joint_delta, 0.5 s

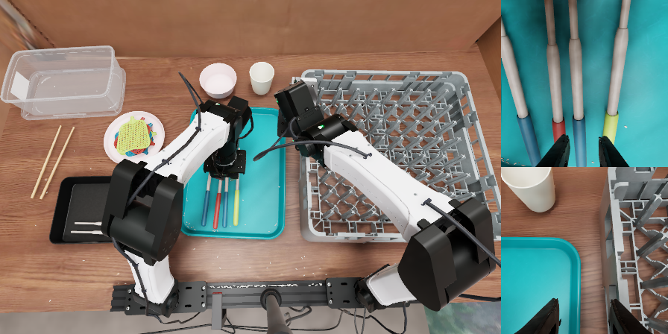R joints 29 100 75 -31 21 27, 428 -87 167, 65 -5 -75, -7 -100 0, 30. L joints -26 116 86 -70 3 -22, 300 96 70, -19 2 -98, -7 -100 0, 20. Camera 70 35 793, 33 0 -94, -2 -100 -1

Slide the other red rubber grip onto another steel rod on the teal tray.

R500500500500500500501 L565408454460513421499
